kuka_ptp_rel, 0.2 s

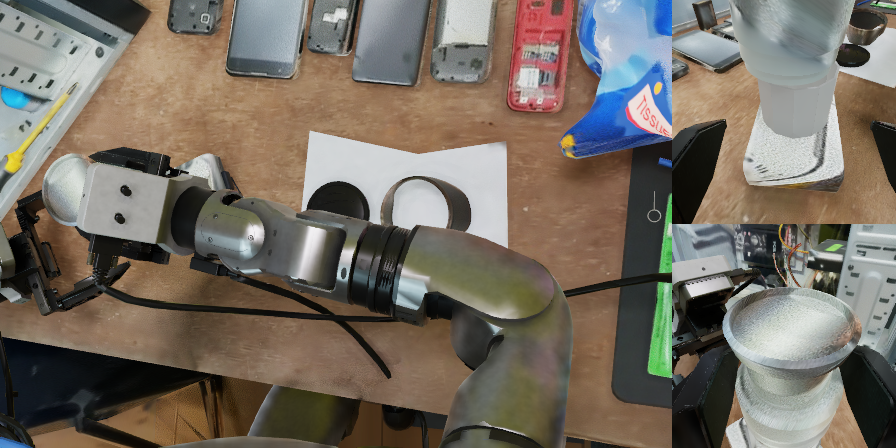R joints -58 -10 65 3 44 8 0, 225 199 149, 20 97 -14, 98 -20 1, 52. L joints -2 58 -2 41 -53 -33 -87, 201 245 67, 44 -86 -26, -89 -45 0, 82. Camera 162 -197 709, 6 31 -95, 2 -95 -31

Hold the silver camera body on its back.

R: PTP_REL {A1 0.64, A2 0.50, A3 0.39, A4 1.22, A5 -0.95, A6 -1.05, A7 0.39}
R: GRIP(30.3)
L: PTP_REL {A1 -3.41, A2 -0.80, A3 -2.00, A4 2.40, A5 2.88, A6 -0.82, A7 0.10}
